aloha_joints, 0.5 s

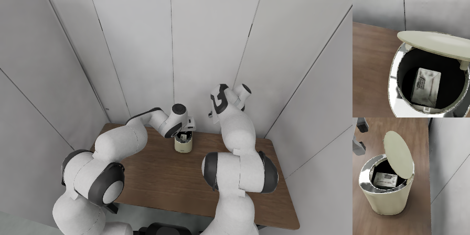R joints 20 12 -34 -101 42 108 -69, 626 -269 294, 14 52 -84, 99 -8 12, 0. L joints 2 11 -35 -113 19 135 -2, 548 -71 228, 27 -2 -96, 5 -100 3, 53. Camera -74 -61 1019, 69 1 -73, 0 -100 -1
[0.032, 0.194, -0.610, -1.972, 0.339, 2.348, -0.044, 0.68, 0.356, 0.209, -0.586, -1.767, 0.726, 1.881, -1.212, 0.00]

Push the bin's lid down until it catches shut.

[0.094, 0.171, -0.557, -1.951, 0.193, 2.184, -0.203, 0.68, 0.412, 0.194, -0.542, -1.802, 0.724, 1.957, -1.147, 0.00]
